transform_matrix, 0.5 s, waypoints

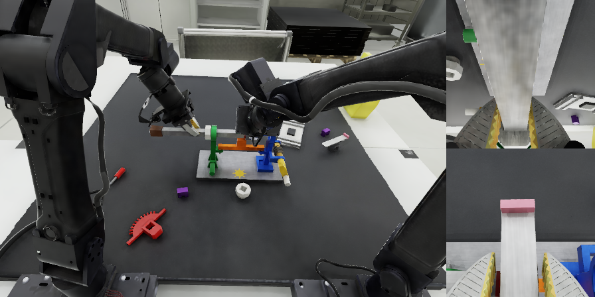R 366 -39 156, 72 7 -69, 3 -100 -7, 28. L 361 110 138, 0 -54 -84, 100 1 0, 16. Camera -155 38 522, 76 -1 -65, 2 -100 4
right matrix: 0.693 0.032 0.720 0.366 -0.025 -0.997 0.068 -0.039 0.721 -0.065 -0.690 0.156; gripper: 0.028
left matrix: -0.007 1.000 0.004 0.361 0.845 0.007 -0.535 0.110 -0.535 0.000 -0.845 0.138; gripper: 0.016

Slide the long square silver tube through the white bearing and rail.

right matrix: 0.691 0.015 0.723 0.365 -0.023 -0.999 0.043 -0.043 0.723 -0.046 -0.690 0.154; gripper: 0.027
left matrix: -0.011 1.000 0.003 0.361 0.848 0.011 -0.530 0.110 -0.530 -0.003 -0.848 0.138; gripper: 0.000
